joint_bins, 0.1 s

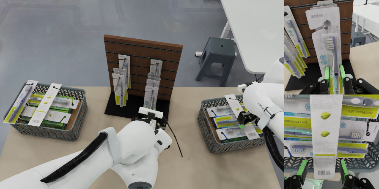R joints 0 7 -6 -106 -1 108 -14, 564 -479 161, -7 -2 -100, 17 -98 1, 61. L joints -33 17 -12 -108 112 143 -122, 614 -66 194, 93 -17 -31, -18 -98 -1, 21. Camera 146 5 956, 59 -4 -81, -2 -100 3

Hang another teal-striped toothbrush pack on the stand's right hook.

128 128 128 127 128 130 128 194 129 134 129 135 131 128 126 0
